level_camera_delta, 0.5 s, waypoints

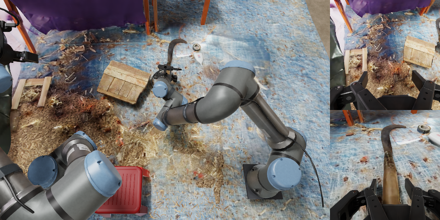R 36 1120 792, 14 63 77, 99 -1 -17, 60. L -510 666 525, 1 88 48, 100 -1 -1, 88. Camera 1143, 2 90 44, 100 -2 0

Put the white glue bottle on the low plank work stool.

R555402537501500500522
